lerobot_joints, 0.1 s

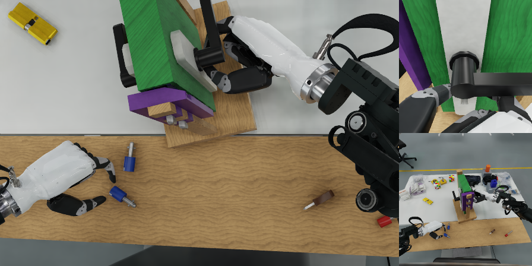R joints 50 -14 24 51 -56 18 17, 451 -5 190, -30 90 -33, 95 32 0, 0, tips -4 126 200, -4 148 204, -13 120 143, -34 125 144, -52 130 146. L joints -4 42 -39 -93 112 -2 -4, 252 172 33, -23 -52 -82, 91 -42 1, 29, tips 11 110 206, 12 160 211, 20 119 144, 41 125 145, 59 131 146. Camera 317 -162 859, 6 22 -97, 12 -97 -21
{"right_j1.pos": 49.6, "right_j2.pos": -14.0, "right_j3.pos": 23.6, "right_j4.pos": 50.9, "right_j5.pos": -56.3, "right_j6.pos": 17.8, "right_j7.pos": 17.2, "right_grip.pos": 0, "right_thumb_x.pos": -3.7, "right_thumb_y.pos": 126.4, "right_thumb_z.pos": 199.7, "right_index_x.pos": -3.5, "right_index_y.pos": 147.5, "right_index_z.pos": 203.8, "right_middle_x.pos": -12.8, "right_middle_y.pos": 120.2, "right_middle_z.pos": 143.4, "right_ring_x.pos": -33.8, "right_ring_y.pos": 124.5, "right_ring_z.pos": 144.4, "right_little_x.pos": -51.9, "right_little_y.pos": 130.4, "right_little_z.pos": 146.2, "left_j1.pos": -4.0, "left_j2.pos": 41.6, "left_j3.pos": -39.2, "left_j4.pos": -92.7, "left_j5.pos": 112.5, "left_j6.pos": -1.9, "left_j7.pos": -3.9, "left_grip.pos": 28, "left_thumb_x.pos": 10.9, "left_thumb_y.pos": 110.2, "left_thumb_z.pos": 206.1, "left_index_x.pos": 12.3, "left_index_y.pos": 160.2, "left_index_z.pos": 211.2, "left_middle_x.pos": 20.2, "left_middle_y.pos": 119.3, "left_middle_z.pos": 144.0, "left_ring_x.pos": 40.6, "left_ring_y.pos": 125.4, "left_ring_z.pos": 144.9, "left_little_x.pos": 58.5, "left_little_y.pos": 130.7, "left_little_z.pos": 145.6}

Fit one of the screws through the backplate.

{"right_j1.pos": 49.6, "right_j2.pos": -14.0, "right_j3.pos": 23.6, "right_j4.pos": 50.9, "right_j5.pos": -56.3, "right_j6.pos": 17.8, "right_j7.pos": 17.2, "right_grip.pos": 0, "right_thumb_x.pos": -3.6, "right_thumb_y.pos": 125.6, "right_thumb_z.pos": 200.1, "right_index_x.pos": -3.5, "right_index_y.pos": 147.5, "right_index_z.pos": 203.7, "right_middle_x.pos": -12.8, "right_middle_y.pos": 120.2, "right_middle_z.pos": 143.4, "right_ring_x.pos": -33.8, "right_ring_y.pos": 124.5, "right_ring_z.pos": 144.4, "right_little_x.pos": -51.9, "right_little_y.pos": 130.4, "right_little_z.pos": 146.2, "left_j1.pos": -3.9, "left_j2.pos": 41.0, "left_j3.pos": -38.9, "left_j4.pos": -92.2, "left_j5.pos": 113.0, "left_j6.pos": -1.7, "left_j7.pos": -3.9, "left_grip.pos": 26, "left_thumb_x.pos": 10.9, "left_thumb_y.pos": 110.1, "left_thumb_z.pos": 206.1, "left_index_x.pos": 12.3, "left_index_y.pos": 160.3, "left_index_z.pos": 211.2, "left_middle_x.pos": 20.2, "left_middle_y.pos": 119.3, "left_middle_z.pos": 143.8, "left_ring_x.pos": 40.6, "left_ring_y.pos": 125.4, "left_ring_z.pos": 144.9, "left_little_x.pos": 58.5, "left_little_y.pos": 130.7, "left_little_z.pos": 145.6}
